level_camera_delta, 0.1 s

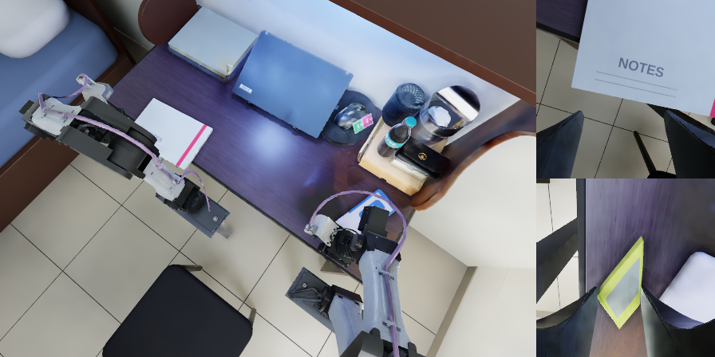R 201 834 50, -33 93 17, 49 1 87, 39. L -438 742 388, 27 74 61, 95 -13 -27, 75. Camera 853, 0 95 31, 100 0 0

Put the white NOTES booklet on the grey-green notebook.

R501499501500500500487 L497492480501472462499
